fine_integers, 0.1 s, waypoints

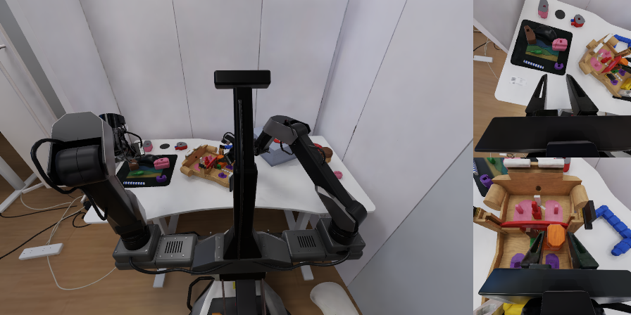R 428 72 66, 43 71 -56, 86 -52 0, 41. L 246 389 223, 71 12 -69, 26 -96 10, 34. Camera -367 25 673, 79 -2 -61, -3 -100 0
42803,7215,6550,-21122,-11922,-11261,4111,24579,38909,22297,-28482,-4420,-12268,3365

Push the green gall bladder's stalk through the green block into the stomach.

42801,7256,9522,-21083,-12001,-11302,3944,28883,41299,21475,-29148,-9782,-9813,3580
